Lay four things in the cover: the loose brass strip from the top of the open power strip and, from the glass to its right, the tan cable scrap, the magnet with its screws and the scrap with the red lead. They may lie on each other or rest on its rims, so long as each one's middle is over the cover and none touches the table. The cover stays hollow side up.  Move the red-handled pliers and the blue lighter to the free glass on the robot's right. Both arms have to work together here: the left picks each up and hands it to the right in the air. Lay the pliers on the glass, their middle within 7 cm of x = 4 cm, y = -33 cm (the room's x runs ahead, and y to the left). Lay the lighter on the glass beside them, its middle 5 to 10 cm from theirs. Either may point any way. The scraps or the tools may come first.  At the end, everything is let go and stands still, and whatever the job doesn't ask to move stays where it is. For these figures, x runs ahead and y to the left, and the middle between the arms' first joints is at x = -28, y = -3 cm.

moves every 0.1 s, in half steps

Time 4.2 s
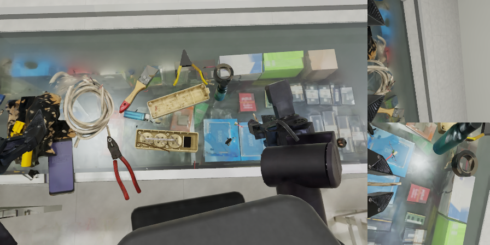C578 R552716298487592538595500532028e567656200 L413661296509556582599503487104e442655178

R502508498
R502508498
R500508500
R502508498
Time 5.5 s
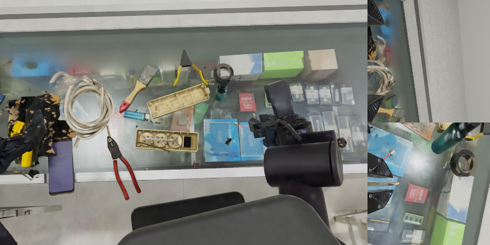C578 R552717299487591539595500532019e568656200 L413661296509556582599503487104e442655178

R498500498500500500481
R502500498500500500494
R502500498500500500494
R502500498500500500494
R502482498500494500494
R500462498500486500494
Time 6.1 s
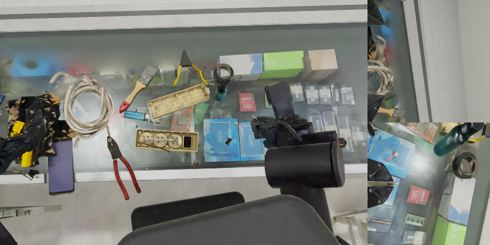C578 R552715298485592537594501534006e571656201 L413661296509556582599503487104e442655178

R488444505502472498494
R473440508502464498494
R452456502500460500494
R448472500500462498494
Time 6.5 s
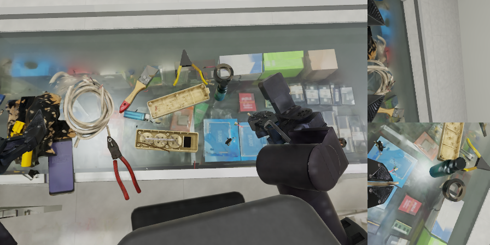C578 R546705297477592533583501556006e580656208 L413661296509556582599503487104e442655178

R444480500500462496494
R438486499500460498494
R436492499500460498494e499502532
R436494499500462496494e486504527
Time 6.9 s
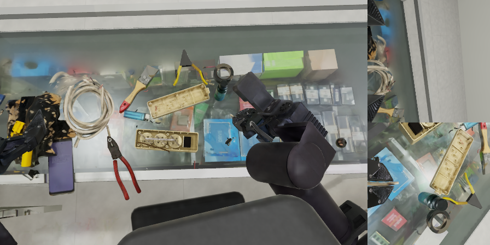C578 R534703296471592524564500577006e584656216 L413661296509556582599503487104e442655178

R432498499498462498494
R433498505498462498494
R439496513500462496494
R438496519500460496494
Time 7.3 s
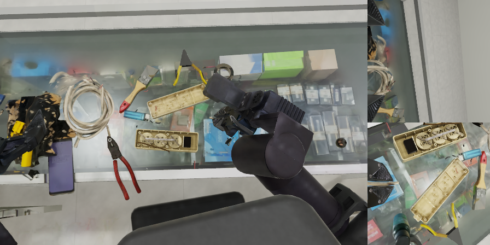C578 R521703297467593514541501591006e582656225 L413661296509556582599503487104e442655178

R444496528500462496494
R447496536502462496494
R450494548502462498494
R453494556502462498494e497474592
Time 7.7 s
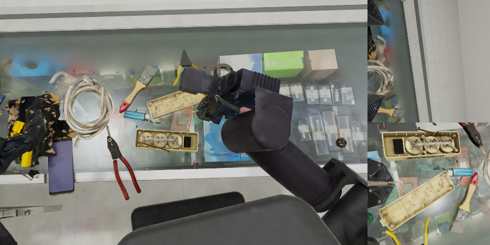C578 R510704303466594503514502599006e580654238 L413661296509556582599503487104e442655178

R461498561502464496494e501468594
R471500562504464494494
R481500543504478498494
R486508531502480498494
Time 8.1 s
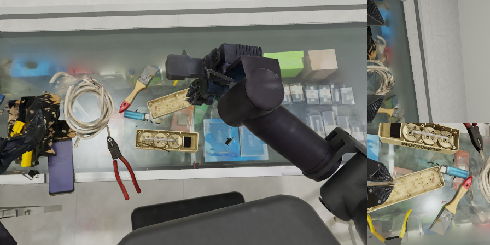C578 R505705312468595497493501600006e579649251 L413661296509556582599503487104e442655178

R484518523500476498494e503478540
R486518525502478498494e505476543
R496508520504488498494
R497510510502490500494
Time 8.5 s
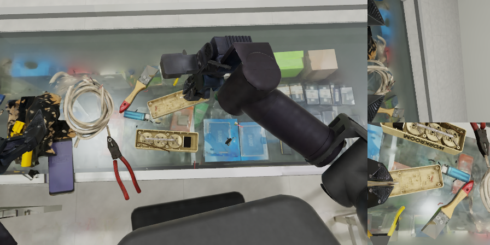C578 R502708315469595494481500598006e579646257 L413661296509556582599503487104e442655178

R498514502500490500494
R500514502500492498494
R498512502502492500494
R498510502502492500494e507490513
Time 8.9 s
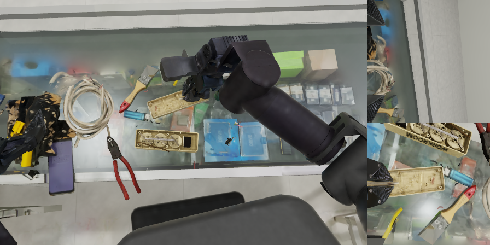C578 R502711315469595492475500597006e579646258 L413661296509556582599503487104e442655178

R500512502500492500494e507490513
R502510506502492498494
R500506504
hold
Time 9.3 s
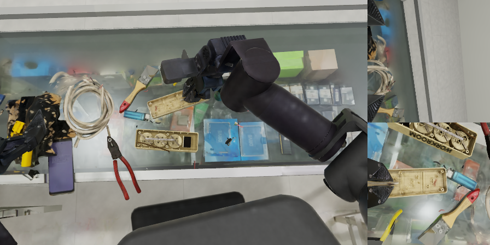C578 R502713315470595491472500596006e579645259 L413661296509556582599503487104e442655178

hold
R496498502
R496498502
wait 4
R500500500500500500524
R500500500500500500524
R500482500500504500519
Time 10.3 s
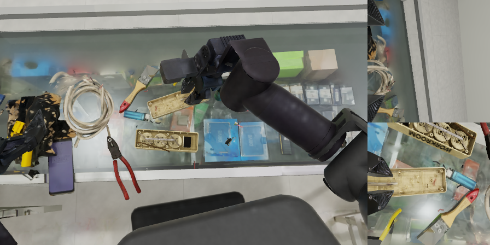C578 R502713315470595491471500596022e579645259 L413661296509556582599503487104e442655178

R500464498500506500507
R512452473502514496500
R526450448503524490500
R528474426501520488500
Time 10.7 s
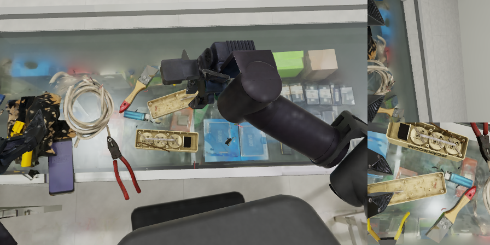C578 R505704311473596496483500599028e582645257 L413661296509556582599503487104e442655178

R528494426501516488500e533496491
R534502428499516488500e532490499
R550498448501516484500
R561500461501516484500
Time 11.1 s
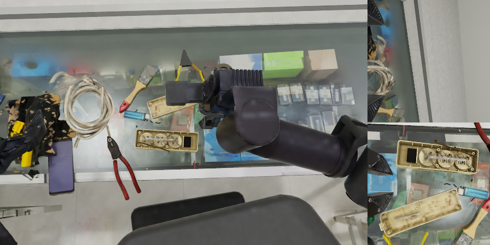C578 R514704297484599500498500600028e588644256 L413661296509556582599503487104e442655178

R560500473499516486500
R563504487499516486500
R570504502499516486500
R576506506499518486500
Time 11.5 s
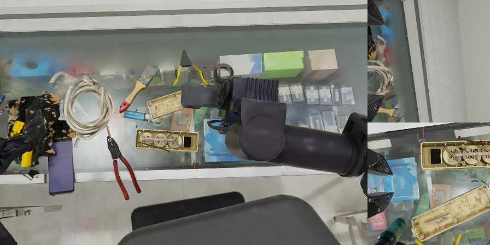C578 R528704295494600500510500599028e593641257 L413661296509556582599503487104e442655178

R559522509499516490500
R540538505499514492500
R530538498498512494500
R522530498498510496500
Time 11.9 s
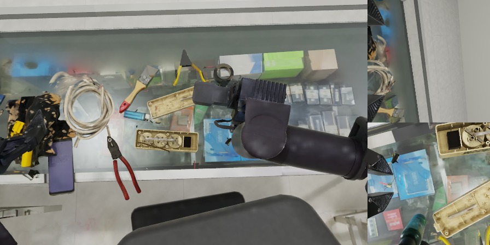C578 R536710296499600501519499598028e595641255 L413661296509556582599503487104e442655178

R516522499498508498500
R508518501
R502518498
R500516498498504500500
